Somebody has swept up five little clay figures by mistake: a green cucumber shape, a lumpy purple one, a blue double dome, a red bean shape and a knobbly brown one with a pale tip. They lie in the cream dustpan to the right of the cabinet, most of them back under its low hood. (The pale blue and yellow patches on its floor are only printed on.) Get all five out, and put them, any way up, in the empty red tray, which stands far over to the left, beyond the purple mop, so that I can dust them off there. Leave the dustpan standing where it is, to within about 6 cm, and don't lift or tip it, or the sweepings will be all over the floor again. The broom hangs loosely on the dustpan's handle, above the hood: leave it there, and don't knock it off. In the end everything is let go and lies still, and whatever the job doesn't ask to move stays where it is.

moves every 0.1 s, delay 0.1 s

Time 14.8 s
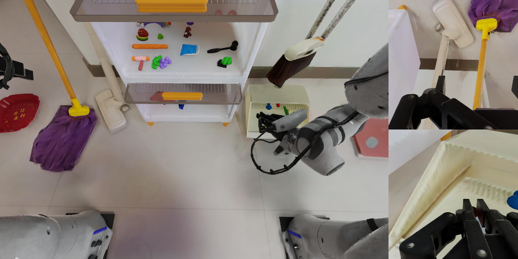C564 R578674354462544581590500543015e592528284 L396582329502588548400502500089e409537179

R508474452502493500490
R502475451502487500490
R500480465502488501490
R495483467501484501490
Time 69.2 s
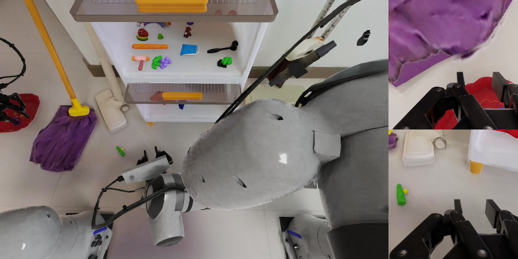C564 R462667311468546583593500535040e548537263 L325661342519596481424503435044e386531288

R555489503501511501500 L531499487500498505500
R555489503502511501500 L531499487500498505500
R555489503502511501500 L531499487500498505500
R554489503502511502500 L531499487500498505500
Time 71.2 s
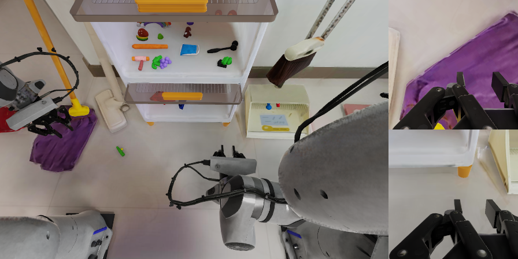C564 R539665314509548587600499491040e570520255 L375661327519596479425501434044e401515264

R547492515500512502500 L531499494502498504500
R546492516500512502500 L531499494503498504500
R544493519500509502500 L532499495503498504500
R543493522501507502500 L532499495503497503500
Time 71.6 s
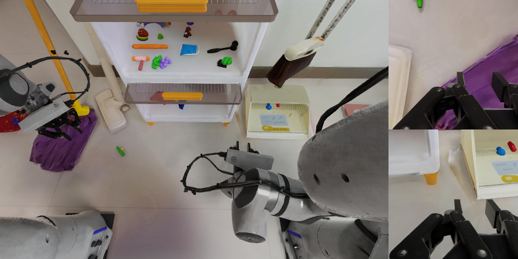C564 R554664317519549585598498480040e574518255 L385662324518596479425500434044e402514260

R541494525501504502500 L532499495503497503500
R540495528502502502500 L532499495503497503500
R538495531 L533499496503497503500
R536496533502500502500 L533499496503497503500
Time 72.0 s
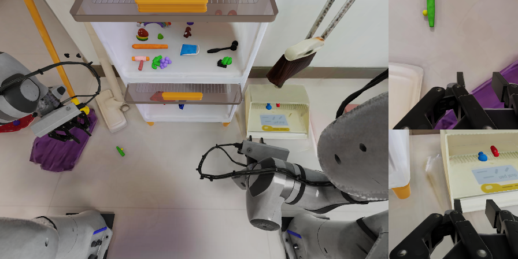C564 R567664323522548585597498476040e579517257 L395662321518596479425499434044e404513256

R533496536502499502500 L534500496503497502500
R531496539502499502500 L534502496503497502500
R530497541502499501500 L535503497503496502500
R527499545502499501500 L535505497503496502500
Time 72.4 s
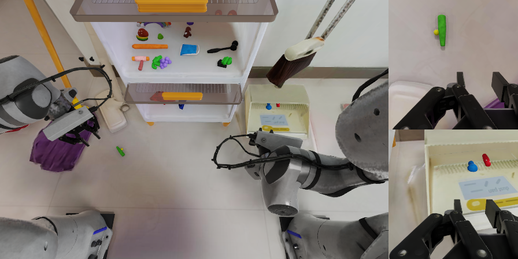C564 R579664332520547586597498478040e583517261 L404662318517596479425499434044e405512253

R523502549502499501500 L536506497503496501500
R519505550502499501500 L533506497503496501500
R512507541 L525505500503496501500
R508511538 L521505501503496501500
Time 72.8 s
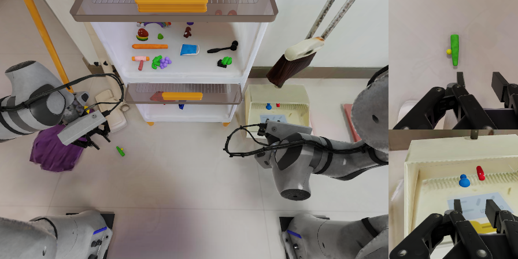C564 R587663342519546587598499479040e587518264 L414664316517596479425498434044e407512252

R504513534 L518504502503497501500
R503513533 L517505502503497501500
R503513532 L515505503503497502500
R503511529 L514505503503496502500
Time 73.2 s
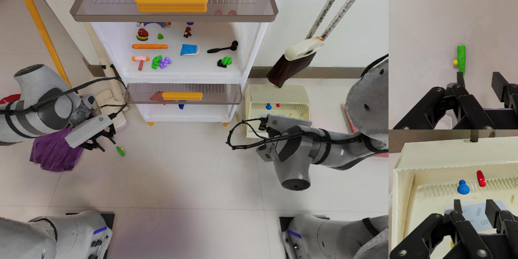C564 R589665348519546587598499480040e587520269 L419665314517596479425499434044e408512252

R502510527 L512504504503496502500
R502509525 L510504504503496501500
R502508524 L510504504503497501500
R502507523 L509504505502497501500
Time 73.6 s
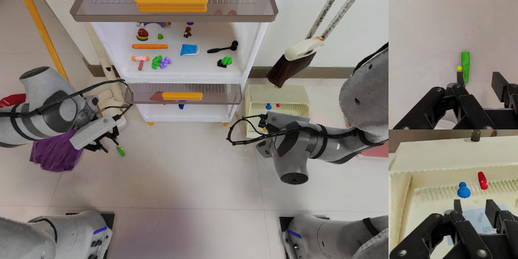C564 R590667352519546587598499480040e586522273 L422666313517596480425499434044e408512252

R502507522 L509504505502497501500
R501505520 L507504506502497501500
R500504517 L506504506502497502500
R499503515 L504504506502497502500
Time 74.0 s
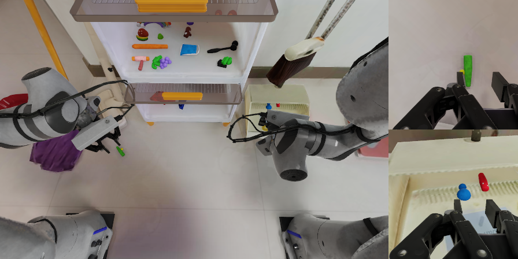C564 R591669354519546587598499479040e586523275 L423666313517596479425499434044e409512252

R499503514 L503504506502497502500
R499502514 L503504506502497502500
R499502514 L503504506503497502500
R499502512 L503504505502497501500
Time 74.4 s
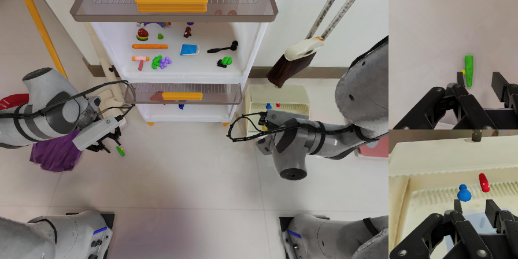C564 R591669355519546587598499479040e586523276 L424666313517597480425499433044e409512252

R499503508 L501503503
R499502504 L500502502
L498501502
L499500501
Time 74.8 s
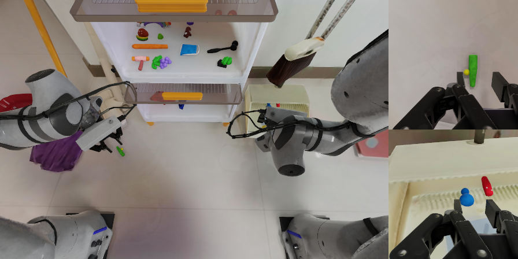C564 R591670358519546587598500479040e585524277 L424667314516597482427499432044e409512253

hold
R499498499
R500498499
R500498499
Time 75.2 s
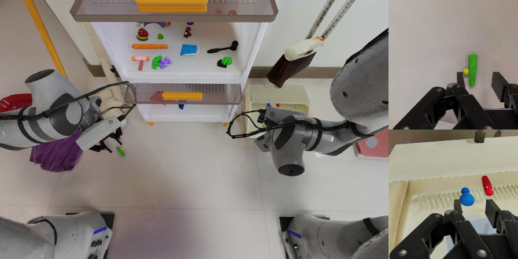C564 R591670358519546587598500479040e585525277 L424667314516597482427499431044e409512254

R500498499
R499498499
R499498499
R499498499
R499498499
R500498499
R500498499
R500498499
R500498499
R500498499
R501499498
R501499498
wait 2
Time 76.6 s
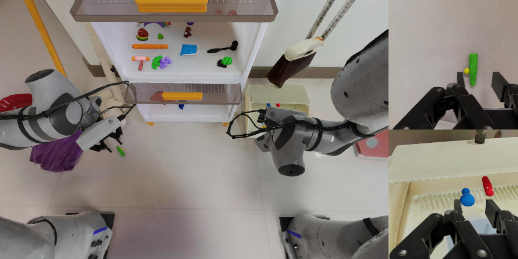C564 R591669358518546587598500479040e585524277 L424667314516597482427500431044e409512254

hold
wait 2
R502505509 L502507498
R503509516 L504514496
R503511519 L504516496
